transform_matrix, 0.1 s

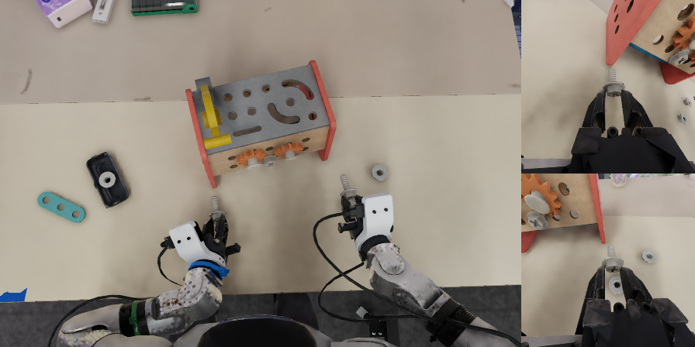R 259 -186 65, 82 19 -54, 17 -98 -9, 21. L 227 67 40, 83 -10 -56, 20 -86 46, 21. Camera 103 -6 847, 26 -1 -97, -2 -100 1
right matrix: 0.544 0.167 0.822 0.259 0.012 -0.982 0.191 -0.186 0.839 -0.094 -0.536 0.065; gripper: 0.021
left matrix: 0.527 0.204 0.825 0.227 0.492 -0.865 -0.100 0.067 0.693 0.459 -0.556 0.040; gripper: 0.021

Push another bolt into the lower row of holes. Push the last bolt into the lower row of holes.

right matrix: 0.561 0.179 0.808 0.271 -0.003 -0.976 0.218 -0.160 0.828 -0.125 -0.547 0.079; gripper: 0.000
left matrix: 0.488 0.239 0.840 0.239 0.598 -0.792 -0.122 0.046 0.636 0.562 -0.529 0.064; gripper: 0.000
